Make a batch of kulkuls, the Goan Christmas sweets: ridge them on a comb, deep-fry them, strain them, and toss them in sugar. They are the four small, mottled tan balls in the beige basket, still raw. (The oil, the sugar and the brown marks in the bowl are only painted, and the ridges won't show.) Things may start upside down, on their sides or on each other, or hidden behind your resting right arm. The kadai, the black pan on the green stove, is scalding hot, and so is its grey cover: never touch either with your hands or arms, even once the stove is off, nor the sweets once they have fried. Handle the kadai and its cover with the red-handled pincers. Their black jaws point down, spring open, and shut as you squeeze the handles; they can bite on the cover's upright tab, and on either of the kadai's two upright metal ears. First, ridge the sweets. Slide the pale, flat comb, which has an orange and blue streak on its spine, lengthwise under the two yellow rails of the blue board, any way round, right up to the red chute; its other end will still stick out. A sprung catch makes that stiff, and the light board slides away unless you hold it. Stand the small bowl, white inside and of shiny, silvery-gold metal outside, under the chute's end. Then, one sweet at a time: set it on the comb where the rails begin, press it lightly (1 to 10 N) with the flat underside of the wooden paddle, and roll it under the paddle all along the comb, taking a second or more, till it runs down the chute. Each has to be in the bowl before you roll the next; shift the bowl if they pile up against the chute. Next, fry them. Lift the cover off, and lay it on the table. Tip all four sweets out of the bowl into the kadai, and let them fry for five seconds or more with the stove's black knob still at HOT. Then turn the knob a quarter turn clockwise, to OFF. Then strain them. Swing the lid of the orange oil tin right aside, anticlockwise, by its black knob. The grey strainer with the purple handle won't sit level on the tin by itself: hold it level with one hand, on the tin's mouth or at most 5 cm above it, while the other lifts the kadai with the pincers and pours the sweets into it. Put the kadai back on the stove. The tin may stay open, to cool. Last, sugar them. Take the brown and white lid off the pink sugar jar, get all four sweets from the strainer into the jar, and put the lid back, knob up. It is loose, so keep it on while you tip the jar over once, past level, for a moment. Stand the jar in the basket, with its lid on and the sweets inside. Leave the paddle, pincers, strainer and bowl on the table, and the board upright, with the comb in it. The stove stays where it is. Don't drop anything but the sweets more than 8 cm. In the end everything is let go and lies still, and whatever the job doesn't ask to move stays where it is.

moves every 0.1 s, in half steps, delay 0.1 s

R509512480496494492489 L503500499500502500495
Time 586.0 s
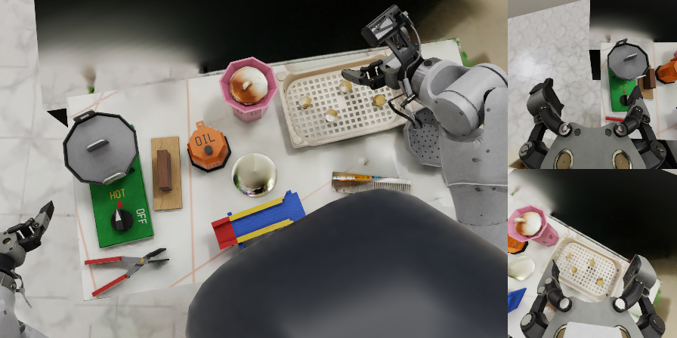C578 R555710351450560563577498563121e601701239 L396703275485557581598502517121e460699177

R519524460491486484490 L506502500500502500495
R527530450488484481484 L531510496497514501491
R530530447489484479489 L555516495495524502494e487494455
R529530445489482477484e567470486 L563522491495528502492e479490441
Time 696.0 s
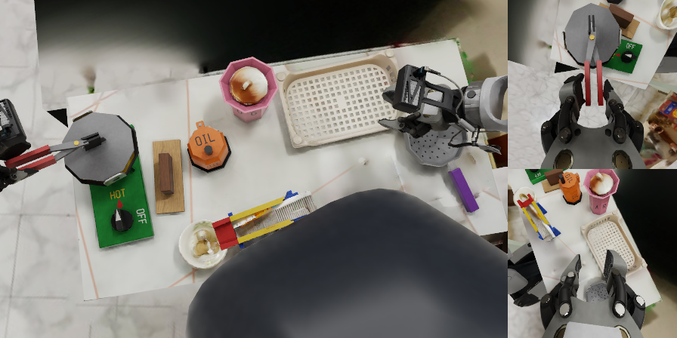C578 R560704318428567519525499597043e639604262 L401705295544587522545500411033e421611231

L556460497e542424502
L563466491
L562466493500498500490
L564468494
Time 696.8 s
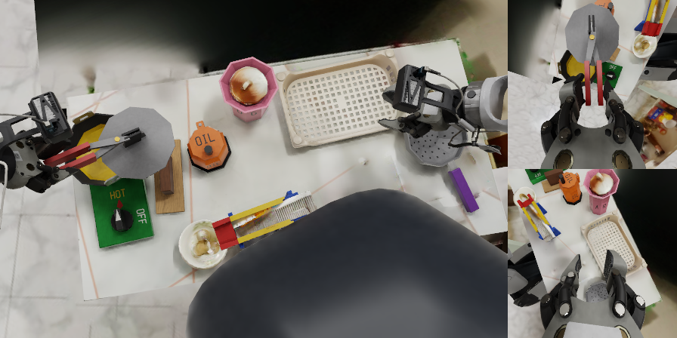C578 R560704318428567519525499597043e639604262 L425693292543587524548500412032e436587230

L569482493503498499490
L570486494
L569490493
L570490494500500500490
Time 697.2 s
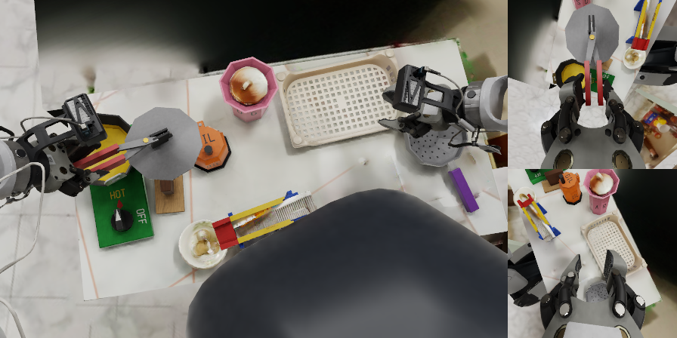C578 R560704318428567519525499597043e639604262 L438690290543587525549501413032e445580229

L570490494
L570496494500498500490
L570502494e529482489
L569510493e522486493
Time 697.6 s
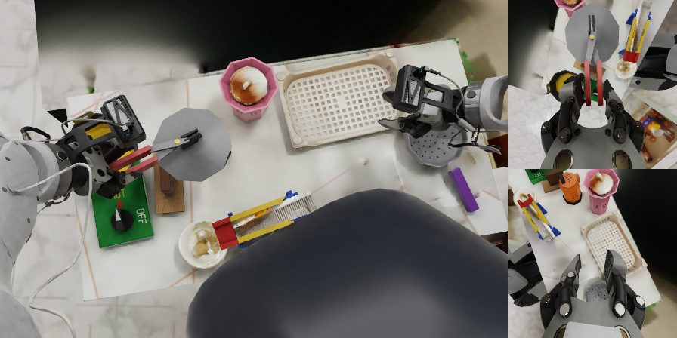C578 R560704318428567519525499597043e639604262 L452690289543587525551500414032e454576229

L570512496
L564522494500498500490
L562530493
L558540492e504510512
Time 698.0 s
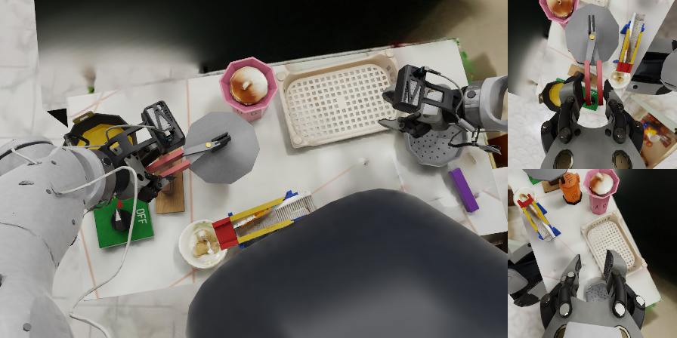C578 R560704318428567519525499597043e639604262 L465694288542587527552501414032e459575229

L554546492e490516516
L551550493
L544552495499498497490
L528534493e484518513
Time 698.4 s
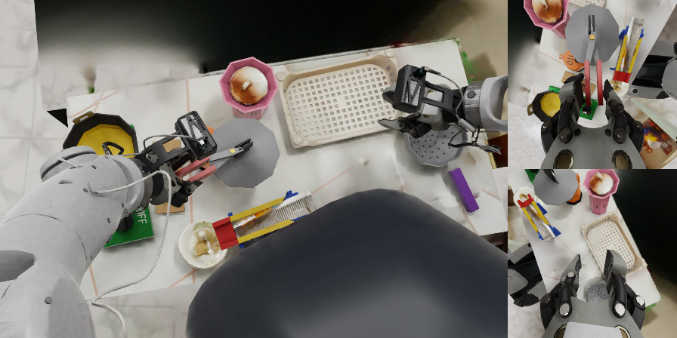C578 R560704318428567519525499597043e639604262 L475703288542587527552501415032e459579233

L522530493e475518510
L523530502
L524532498
L517522500
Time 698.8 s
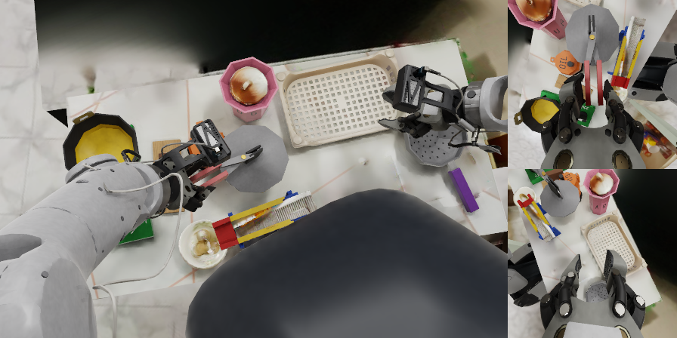C578 R560704318428567519525499597043e639604262 L479710287542587526552500415032e457583236

L513518498e481514506
L513516500e477512504
L515512501
L512510502
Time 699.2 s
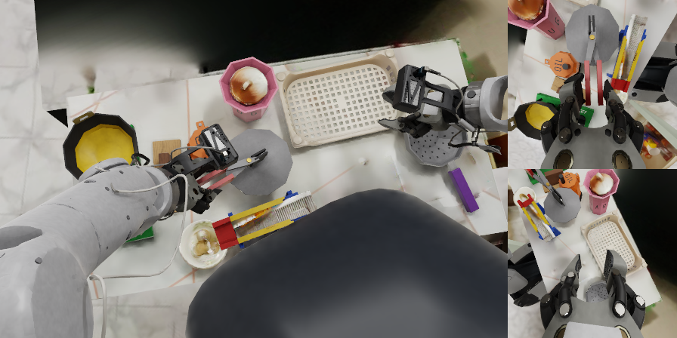C578 R560704318428567519525499597043e639604262 L482714286542587526552500415032e455586238

L508510503
L508512501500498500490
L510512502e486510503
L509508499e485508501
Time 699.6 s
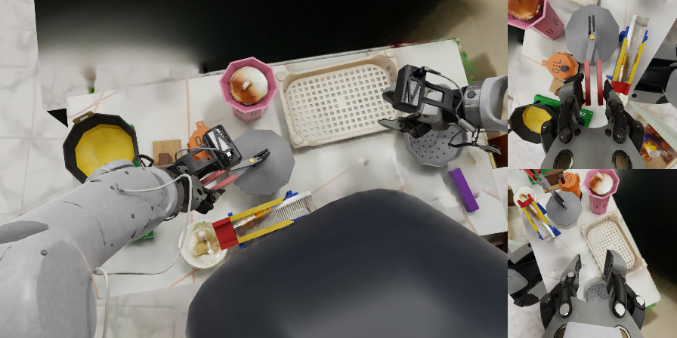C578 R560704318428567519525499597043e639604262 L483717286542587526553500415032e455588239

L506500502
L503498503
L501498503
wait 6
L500512506503506499490
L497526509503512497490
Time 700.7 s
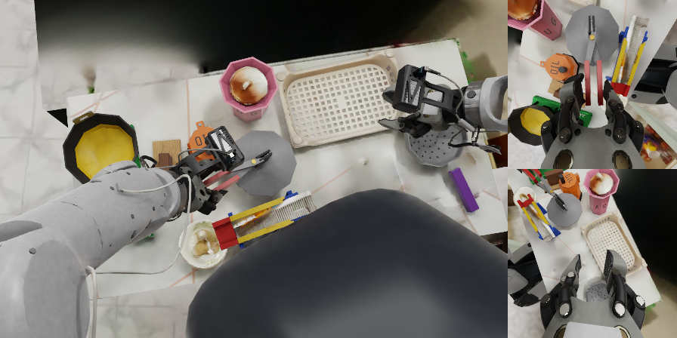C578 R560704318428567519525499597043e639604262 L484718287542587527552501415032e453589240

L494544504501508498490
L498550499
L501536496e485532512
L501528496e483526506
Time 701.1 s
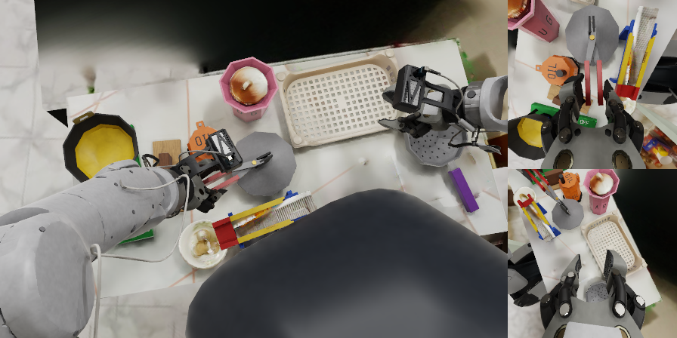C578 R560704318428567519525499597043e639604262 L483725288544586526548501412032e451596244

L502524501
L501526498
L501522498
L501516498
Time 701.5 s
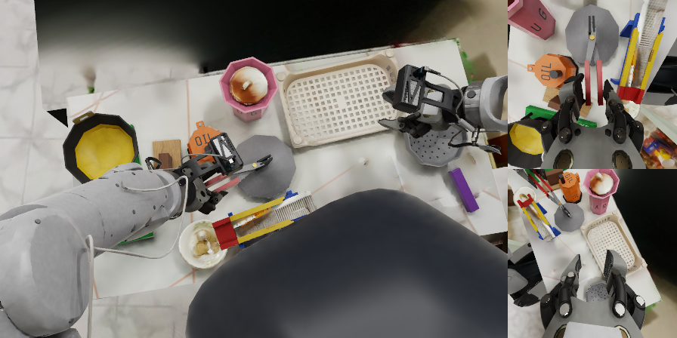C578 R560704318428567519525499597043e639604262 L483730288545586526549501413032e449601245

L501514496
L501514498
L499516497
L501516498
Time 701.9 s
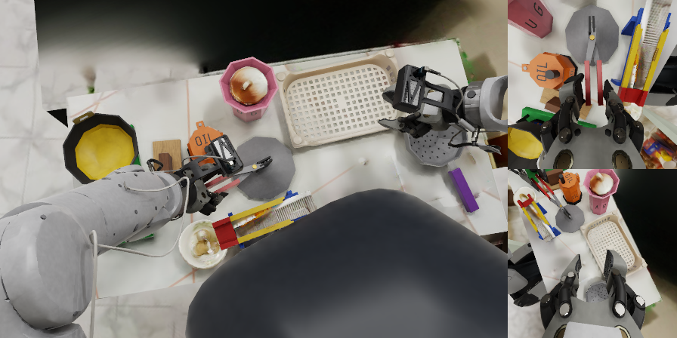C578 R560704318428567519525499597043e639604262 L483733288545586526549501413032e449603246

L501510498500502500529
L501504498500502500529e492504499
L499502497500500500523e492502497
L501502498500500500505
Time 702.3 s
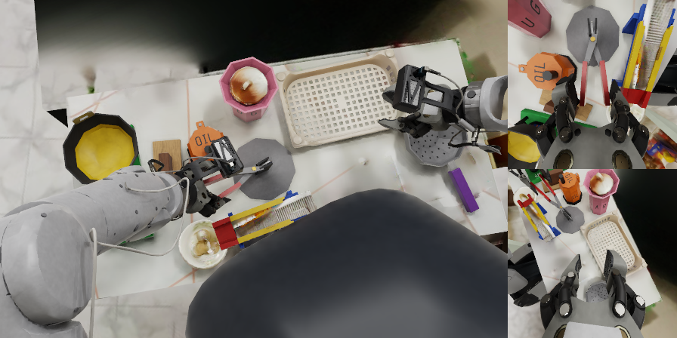C578 R560704318428567519525499597043e639604262 L483734288545586526548501412059e448605246

hold
hold
hold
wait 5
L499474497
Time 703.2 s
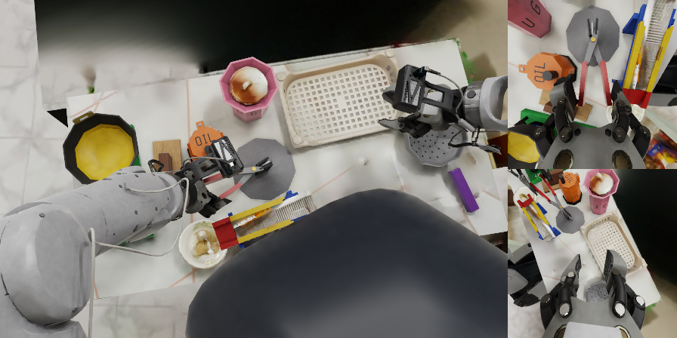C578 R560704318428567519525499597043e639604262 L483734288545586526548501412062e448604246

L499448497
L488434498499500496500
L477438494498500493500
L459448483499502491500e452466461
